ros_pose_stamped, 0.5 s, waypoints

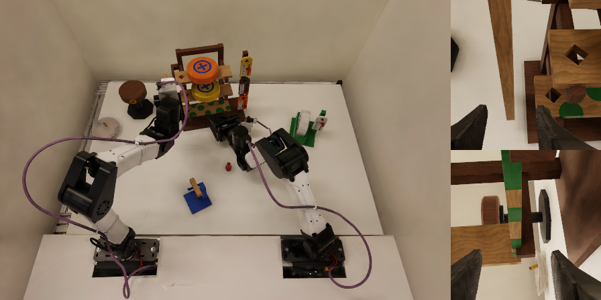R 493 36 73, 89 45 -9, -8 -4 -100, 46. L 467 178 201, 96 14 -24, 15 -99 2, 34. Camera -166 -8 964, 50 -1 -86, 0 -100 1
right_pose: {position: {x: 0.4929, y: 0.0365, z: 0.0730}, orientation: {x: -0.631, y: 0.384, z: -0.353, w: 0.575}}
right_gripper: {position: 0.0464}
left_pose: {position: {x: 0.4669, y: 0.1778, z: 0.2011}, orientation: {x: -0.786, y: -0.065, z: -0.614, w: 0.041}}
left_gripper: {position: 0.0342}

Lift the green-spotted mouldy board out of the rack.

right_pose: {position: {x: 0.5346, y: 0.0572, z: 0.0729}, orientation: {x: -0.600, y: 0.376, z: -0.370, w: 0.602}}
right_gripper: {position: 0.0459}
left_pose: {position: {x: 0.4670, y: 0.1777, z: 0.2013}, orientation: {x: -0.786, y: -0.065, z: -0.614, w: 0.041}}
left_gripper: {position: 0.0336}
